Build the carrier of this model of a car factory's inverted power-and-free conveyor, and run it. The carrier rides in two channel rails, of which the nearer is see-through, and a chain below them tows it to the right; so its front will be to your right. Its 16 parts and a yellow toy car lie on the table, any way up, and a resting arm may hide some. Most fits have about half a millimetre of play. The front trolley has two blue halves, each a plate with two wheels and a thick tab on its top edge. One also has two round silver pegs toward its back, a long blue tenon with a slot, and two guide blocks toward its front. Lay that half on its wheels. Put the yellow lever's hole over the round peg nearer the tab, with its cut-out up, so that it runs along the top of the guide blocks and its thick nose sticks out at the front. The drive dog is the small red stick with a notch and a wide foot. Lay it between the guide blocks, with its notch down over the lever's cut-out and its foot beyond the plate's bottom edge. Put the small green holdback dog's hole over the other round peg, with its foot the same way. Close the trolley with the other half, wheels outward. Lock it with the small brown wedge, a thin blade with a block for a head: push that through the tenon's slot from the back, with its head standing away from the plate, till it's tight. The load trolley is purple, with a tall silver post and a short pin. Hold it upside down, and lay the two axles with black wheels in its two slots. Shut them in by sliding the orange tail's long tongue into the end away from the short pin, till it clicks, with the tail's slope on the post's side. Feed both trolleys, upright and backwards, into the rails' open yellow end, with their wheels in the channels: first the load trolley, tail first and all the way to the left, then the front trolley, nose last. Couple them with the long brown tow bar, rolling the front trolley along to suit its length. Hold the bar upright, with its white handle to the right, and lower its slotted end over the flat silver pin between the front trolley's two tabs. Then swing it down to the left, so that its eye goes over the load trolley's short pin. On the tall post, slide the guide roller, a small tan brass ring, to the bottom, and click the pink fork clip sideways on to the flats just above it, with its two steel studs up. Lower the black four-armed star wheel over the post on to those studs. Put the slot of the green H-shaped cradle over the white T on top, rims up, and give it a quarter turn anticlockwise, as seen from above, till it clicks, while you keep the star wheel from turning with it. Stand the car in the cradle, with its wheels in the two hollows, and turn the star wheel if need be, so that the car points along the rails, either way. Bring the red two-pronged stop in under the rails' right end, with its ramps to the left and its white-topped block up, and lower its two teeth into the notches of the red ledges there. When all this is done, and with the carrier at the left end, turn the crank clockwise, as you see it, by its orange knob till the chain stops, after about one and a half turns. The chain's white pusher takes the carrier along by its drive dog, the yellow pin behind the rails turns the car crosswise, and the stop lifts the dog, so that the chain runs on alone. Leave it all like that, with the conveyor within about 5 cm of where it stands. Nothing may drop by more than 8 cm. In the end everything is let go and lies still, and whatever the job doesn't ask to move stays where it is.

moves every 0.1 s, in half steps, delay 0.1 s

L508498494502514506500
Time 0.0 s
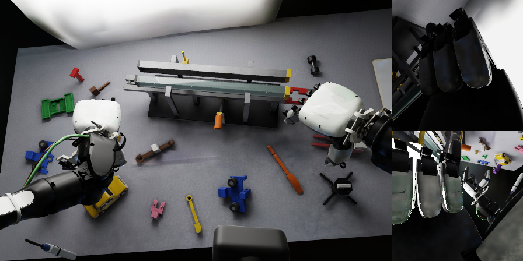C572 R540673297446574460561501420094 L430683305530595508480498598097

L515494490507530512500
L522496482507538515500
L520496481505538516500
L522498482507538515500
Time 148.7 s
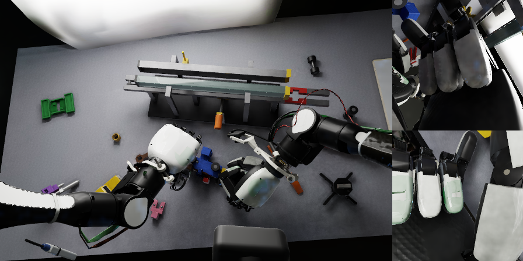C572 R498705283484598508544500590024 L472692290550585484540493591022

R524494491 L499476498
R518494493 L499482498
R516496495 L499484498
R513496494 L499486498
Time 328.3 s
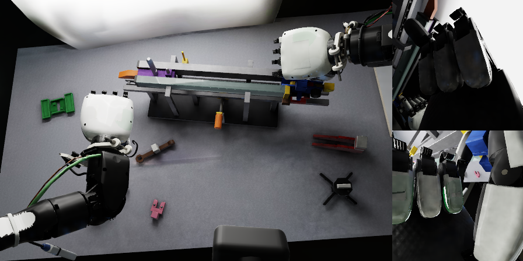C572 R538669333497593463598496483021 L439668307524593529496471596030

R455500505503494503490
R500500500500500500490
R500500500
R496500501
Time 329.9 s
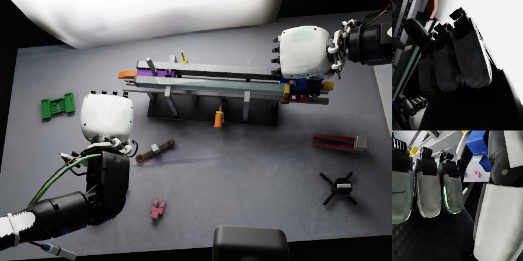C572 R537669334497593463599497483020 L439668307524593529496471596030

R500500500
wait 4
R510502500
R524502498
R533500496
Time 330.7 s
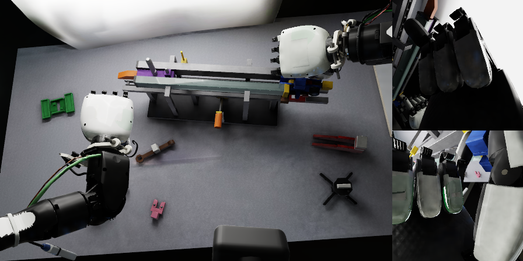C572 R537669334497593463599497484020 L439668307524593529496471596030

R536500497
R539500497
R533500496
R529500497
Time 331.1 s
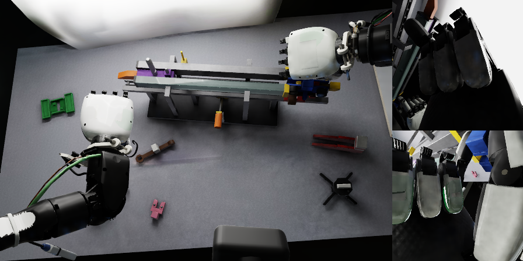C572 R542670333498593463599496485020 L439668307524593529496471596030

R520500499
R517500499
R519498498
R522498498
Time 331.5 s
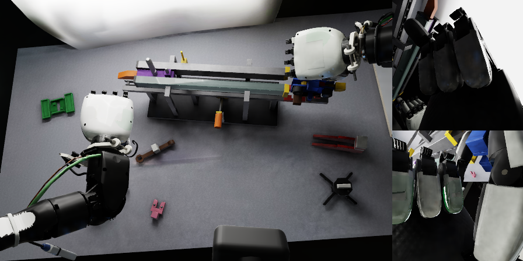C572 R544670333498593462599496485020 L439668307524593529496471596030

R524498498
R518498500
R513500500
R507500499
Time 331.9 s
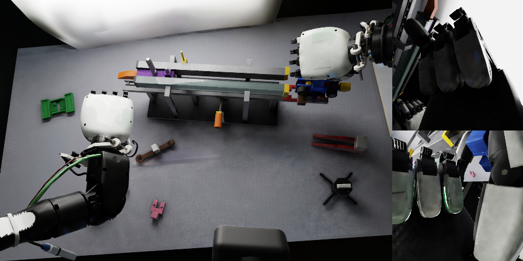C572 R547670333498593463599496484020 L439668307524593529496471596030

R507500499
R507498499
R507498499
R504498499
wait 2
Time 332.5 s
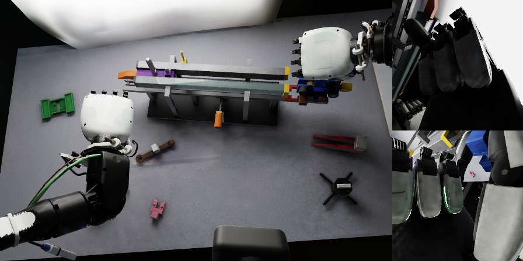C572 R547670332497593462599496484020 L439668307524593529496471596030

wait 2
R500500500504496502490
R501500502507492502490
R503502497503494500490
R503504497
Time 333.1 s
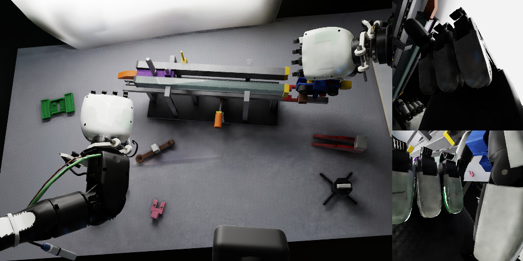C572 R547669333497594465599498488020 L439668307524593529496471596030

hold
hold
hold
hold
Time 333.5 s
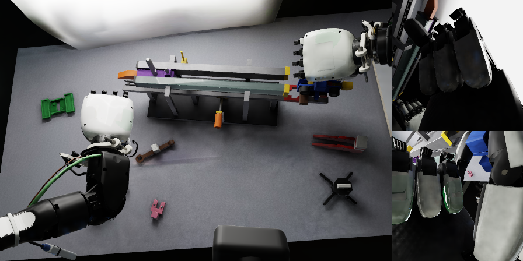C572 R548670333498594465599497487020 L439668307524593529496471596030

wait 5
R503486495506514508490 L512502490497496487500
R508472488510526515490 L525504480496490473500
R518466478511534517490 L531504478493486467500
R527468473510536515490 L529504476495486468500
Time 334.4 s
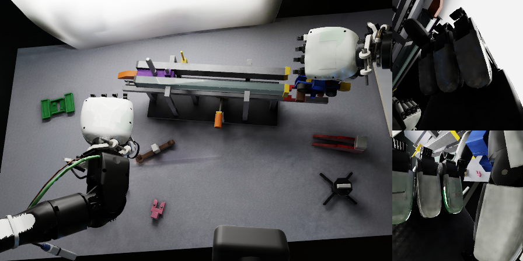C572 R547665332485595471596507475020 L442669305536589528486475596030

R523466468508536516490 L528506477495486468500
R519468464507536515490 L525508474493486469500
R512470461504536515490 L524508475493486469496
R507470458501536514490 L525506477495486468500
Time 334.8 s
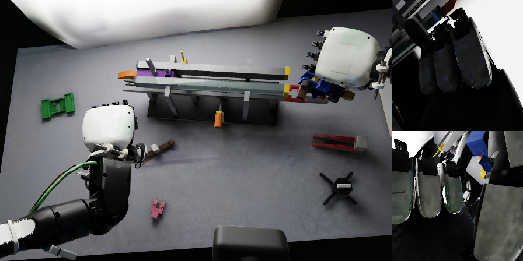C572 R549659326469593481586519453020 L449670301554579529472484595030

R497472456499536514490 L527508476492488468500
R491474454499536514490 L528510474492488468500
R475478451497536518490 L528508474493488469500
R467482447494534518490 L528508474493488469500
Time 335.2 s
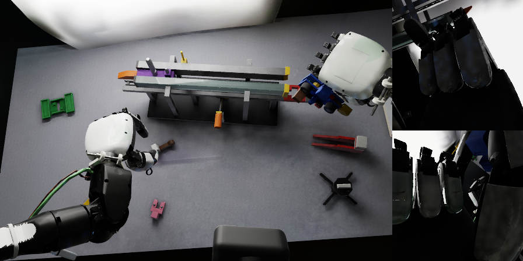C572 R547654319454588489569528433020 L454671296568566532460496592030

R453496443486528514490 L527508476494488471500
R442504444483524511490 L525510477493490475500
R446504456488516510490 L520508481495494481500
R440510461485508507490 L519506482495494481500
